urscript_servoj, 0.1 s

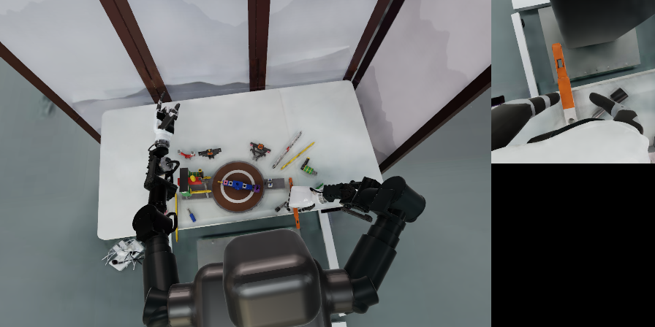R joints 87 -38 -51 90 -92 -30 23, 283 -177 55, -30 5 -95, 17 99 0, 32, tips -31 129 184, -36 176 192, -34 130 137, -57 133 135, -75 133 133. L joints -62 6 -39 -13 -14 -13 -12, 678 258 292, 57 -42 71, 79 52 -32, 92, tips 55 103 187, 57 208 184, 48 129 136, 70 130 131, 89 132 128. Camera 40 19 1244, 36 -2 -93, -8 -100 -2
servoj([1.5111, -0.6702, -0.8948, 1.5685, -1.6094, -0.5291, 0.3957]) # right
rq_move(167) # right
set_thumb([-0.031, 0.129, 0.184]) # right
set_index([-0.036, 0.176, 0.192]) # right
set_middle([-0.034, 0.130, 0.137]) # right
set_ring([-0.057, 0.133, 0.135]) # right
set_little([-0.075, 0.133, 0.133]) # right
servoj([-1.0844, 0.1107, -0.6868, -0.2264, -0.2445, -0.2312, -0.2144]) # left
rq_move(0) # left
set_thumb([0.055, 0.103, 0.187]) # left
set_index([0.057, 0.208, 0.184]) # left
set_middle([0.048, 0.129, 0.136]) # left
set_ring([0.070, 0.130, 0.131]) # left
set_little([0.089, 0.132, 0.128]) # left

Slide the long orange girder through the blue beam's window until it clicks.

servoj([1.4732, -0.6788, -0.8499, 1.5239, -1.6632, -0.5277, 0.4468]) # right
rq_move(173) # right
set_thumb([-0.030, 0.129, 0.184]) # right
set_index([-0.036, 0.175, 0.192]) # right
